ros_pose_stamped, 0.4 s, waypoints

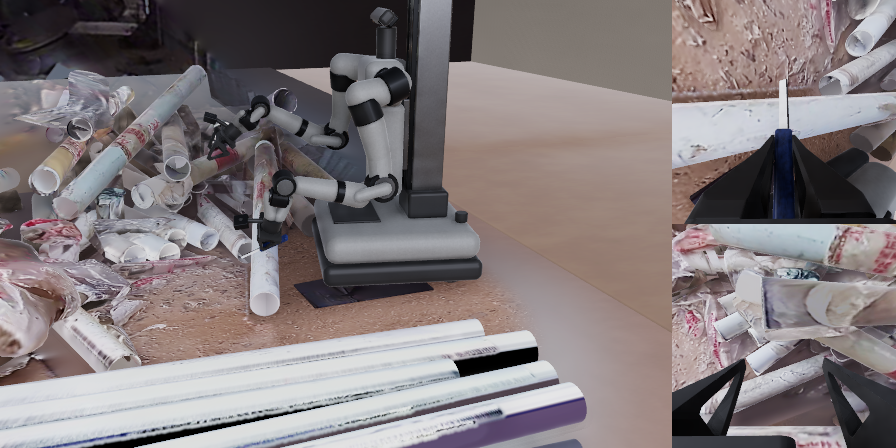R 592 -277 349, 74 -12 -66, 2 -98 21, 89. L 418 143 156, 25 -49 -83, -3 -87 50, 19. Base. Camera 406 2010 901, -10 -93 -34, -99 11 0
right_pose: {position: {x: 0.5922, y: -0.2770, z: 0.3494}, orientation: {x: 0.909, y: 0.054, z: 0.402, w: 0.091}}
right_gripper: {position: 0.0891}
left_pose: {position: {x: 0.4182, y: 0.1426, z: 0.1564}, orientation: {x: 0.958, y: 0.017, z: 0.128, w: 0.257}}
left_gripper: {position: 0.0193}
base: {forward: 0.0000, left: 0.0000, turn_left: 0.000}

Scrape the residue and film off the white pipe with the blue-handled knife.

right_pose: {position: {x: 0.5920, y: -0.2771, z: 0.3496}, orientation: {x: 0.909, y: 0.054, z: 0.403, w: 0.091}}
left_pose: {position: {x: 0.4188, y: 0.1432, z: 0.1588}, orientation: {x: 0.957, y: 0.016, z: 0.131, w: 0.257}}
left_gripper: {position: 0.0000}
